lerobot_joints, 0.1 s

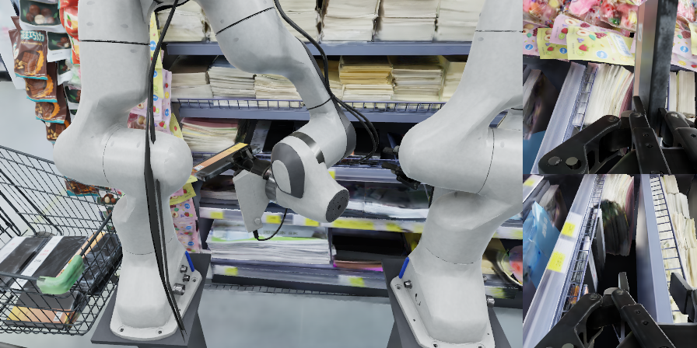R joints -15 17 -24 -165 84 88 -92, 317 -245 138, 53 85 -7, 4 6 100, 44. L joints -10 20 -68 -154 60 76 -88, 235 160 174, 68 70 -19, 11 16 98, 13. Camera -525 -3 700, 80 9 -59, 8 -100 -5
{"right_j1.pos": -15.4, "right_j2.pos": 16.9, "right_j3.pos": -24.2, "right_j4.pos": -165.1, "right_j5.pos": 83.6, "right_j6.pos": 88.3, "right_j7.pos": -92.3, "right_grip.pos": 50, "left_j1.pos": -10.2, "left_j2.pos": 20.3, "left_j3.pos": -68.4, "left_j4.pos": -154.3, "left_j5.pos": 60.1, "left_j6.pos": 76.5, "left_j7.pos": -87.6, "left_grip.pos": 15}

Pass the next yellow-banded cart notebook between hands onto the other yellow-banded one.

{"right_j1.pos": -13.1, "right_j2.pos": 20.9, "right_j3.pos": -23.6, "right_j4.pos": -161.0, "right_j5.pos": 78.2, "right_j6.pos": 86.3, "right_j7.pos": -92.2, "right_grip.pos": 51, "left_j1.pos": -14.5, "left_j2.pos": 21.7, "left_j3.pos": -68.2, "left_j4.pos": -154.6, "left_j5.pos": 67.0, "left_j6.pos": 75.0, "left_j7.pos": -84.6, "left_grip.pos": 0}
